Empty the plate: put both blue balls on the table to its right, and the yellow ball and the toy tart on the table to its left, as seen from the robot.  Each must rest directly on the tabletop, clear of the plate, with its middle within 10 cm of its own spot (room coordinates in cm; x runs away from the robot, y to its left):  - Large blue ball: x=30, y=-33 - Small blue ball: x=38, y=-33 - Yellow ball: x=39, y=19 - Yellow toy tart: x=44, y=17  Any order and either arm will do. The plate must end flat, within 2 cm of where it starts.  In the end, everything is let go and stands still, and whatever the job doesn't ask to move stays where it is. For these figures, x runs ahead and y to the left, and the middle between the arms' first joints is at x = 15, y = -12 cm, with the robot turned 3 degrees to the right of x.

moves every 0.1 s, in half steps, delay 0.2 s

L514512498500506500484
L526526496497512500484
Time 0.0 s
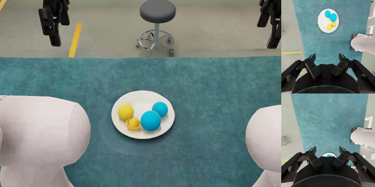C546 R576597393499600497496497400085e574510276 L451597395499600498496498400085e448510278

L541542496497516500487
L546548498497518500500
L548548498497520500500
L547548497496520498500
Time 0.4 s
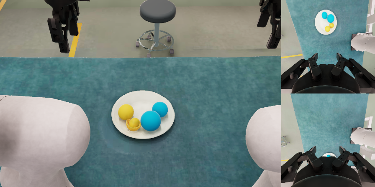C546 R576597393499600497496497400085e574510276 L457603394498600497487497401069e447510280

L546548498496520498500
L543550498497520500500
L544550496497520500500
L544552496497518500500
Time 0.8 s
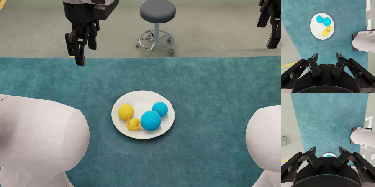C546 R576597393499600497496497400085e574510276 L465612393498600494474494404068e446507286

L543552498496518498500
L541554499496520498500
L540552497496520498500
L540554497497520500500
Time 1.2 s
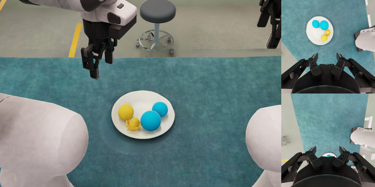C546 R576597393499600497496497400085e574510276 L475624392496600492458491410068e447504296

L540554497497520500500
L536552499497518500500
L523532502497510500500
L518524503497508500500
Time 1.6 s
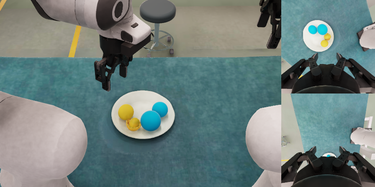C546 R576597393499600497496497400085e574510276 L483635391495599490445489417068e450503307

L517522501499510498500
L519530497497510500500
L516526500500508500500
L510514502
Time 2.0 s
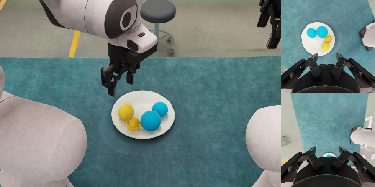C546 R576597393499600497496497400085e574510276 L487641390494599488439487422068e453502314

L508510503500504500500
L507514499
L510516502498506501500
L510514502
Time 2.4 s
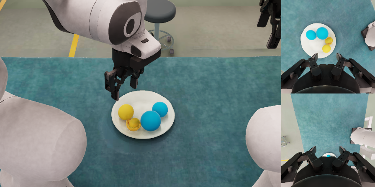C546 R576597393499600497496497400085e574510276 L489644390494599488436487424068e454503318

L507512502500504500500
L504508502
L501506502
hold
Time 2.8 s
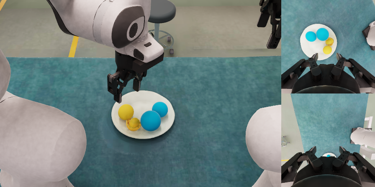C546 R576597393499600497496497400085e574510276 L491646390493599488434486426068e456503321

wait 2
L500518497499506498500
L498534494499510498500
L498556491499512498500
L496564493502512499500
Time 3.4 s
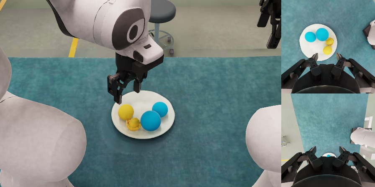C546 R576597393499600497496497400085e574510276 L491649390493599488432486428068e457504324

L495560494500506500500
L493552495
L496532501
L498522501
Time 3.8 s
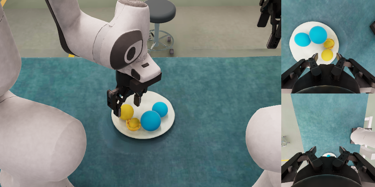C546 R576597393499600497496497400085e574510276 L490661387493599487427486433068e460506335

L500510500502500499460
L498506501502500499460
L498502501500500500460
L498502501500500500460
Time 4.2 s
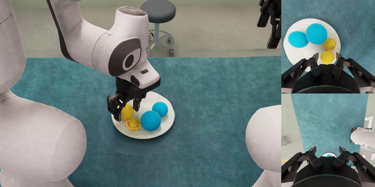C546 R576597393499600497496497400085e574510276 L490665387493599488427487433060e462508340

L498500501500500500460
L498500501500500500460
L498492501500500500460
L500484503500500500460
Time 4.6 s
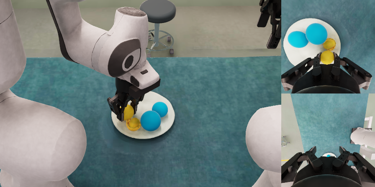C546 R576597393499600497496497400085e574510276 L490665387493599488427487433042e461508339

L493462501
L489446499
L467434492
L450432485
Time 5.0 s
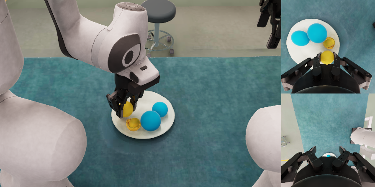C546 R576597393499600497496497400085e574510276 L489662388493599488427487433042e461507337

L452448483
L467460489
L489484493
L497496497
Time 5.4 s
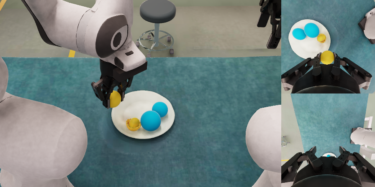C546 R576597393499600497496497400085e574510276 L480648386493599489427487433042e453503318

hold
hold
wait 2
R483510496500498500500 L485500497
R466520495500494500500 L465500496497500497490
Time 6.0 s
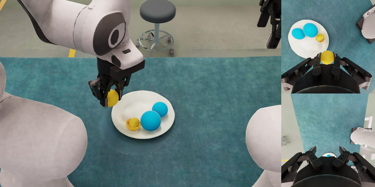C546 R576597393499600497496497400085e574510276 L479647386493599488427487433042e452502315

R447530490500492500500 L442500494
R444532490502492499500 L435498495498500494490
R443534488502492499500 L437500491498500494490
R441536490500492500500 L434502491
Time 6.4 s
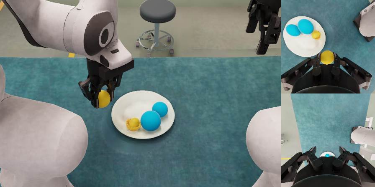C546 R570600391499600497500497400085e574510276 L473648385495599487427487433042e451502314

R443536491500492500500 L436504489496500495490
R444536493500490500500 L436504489
R444538493501490502500 L437506488496500495490
R444540490501492502500 L437508485496500495490
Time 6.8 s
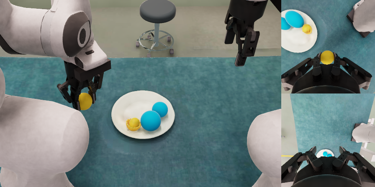C546 R557608389501600497508497400085e575509277 L458649383499599485427489433042e448502312

R445540491500492500500 L437510485
R444540490500492500500 L436512486499500496490
R444538493500492500500 L440516485499500496490
R445540491500492500500 L442520484498500494490
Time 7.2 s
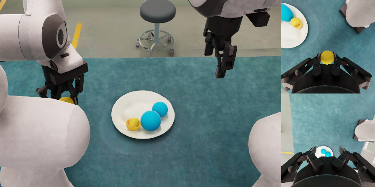C546 R545616386501600497516497401085e576508281 L446650380502598482427490433042e446502312

R445542491500492500500 L446522483496500495490
R445542491500492500500 L451522486
R447542490500490500500 L458522488497502497490
R445542491500490500500 L464524489
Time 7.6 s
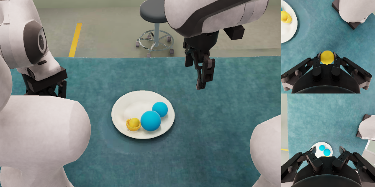C546 R534624384501600497522496403085e574505289 L434654377506598481427491432042e444503316

R447544493500492500500 L470526489
R448544495500492500500 L477526491499500498490
R448544495500492500500 L486526493
R452540493500492500500 L489522496
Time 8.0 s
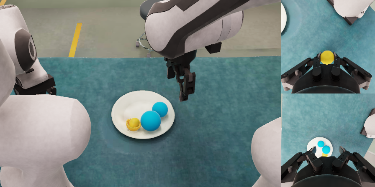C546 R523633382502600497530496405085e570503299 L427660374508598479426492433042e442503323

R471526496 L494514500
R477522498502496499500 L499508498
R479520500 L500506500
R473526496500496500500 L499508498
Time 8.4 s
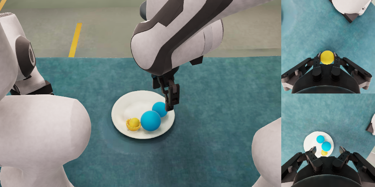C546 R515640380502600496534496406085e566503309 L426663373508597479426492433042e441504329

R479522500 L499508498
R488510502500498500500
R490508501502498499500
R489510499 L500502500
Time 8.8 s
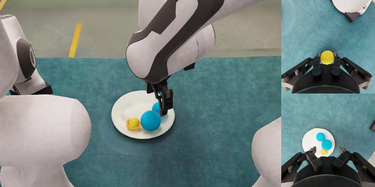C546 R511644380502600496536496407085e564503314 L425665373508597479426492433042e441505331

R487512500500498500500
R487512500 L500504500
R490510501500498500500
R493508501
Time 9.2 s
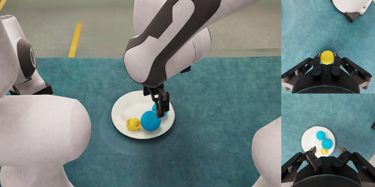C546 R509646379503600497538496408085e562503317 L426665373508597479426492433042e441505331

R496504501
hold
hold
hold
